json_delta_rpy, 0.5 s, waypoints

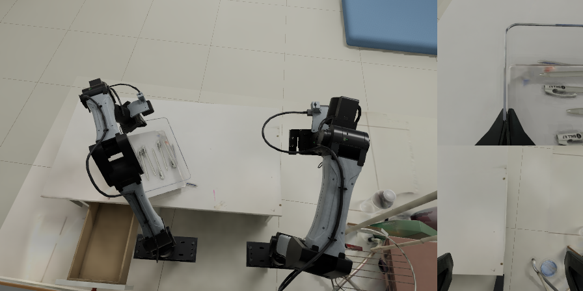R 278 -229 577, 48 1 -88, 4 -100 1, 98. L 415 321 401, 26 -44 -86, -88 -47 -2, 2. Camera -104 16 1258, 46 2 -89, 6 -100 1

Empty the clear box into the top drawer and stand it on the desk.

{"right": {"position": {"x": -0.1, "y": 0.1, "z": 0.0}}, "left": {"position": {"x": -48.7, "y": 51.5, "z": 29.1}, "rotation": {"roll": 5.8, "pitch": 2.1, "yaw": 4.7}, "grip": 0.00}}
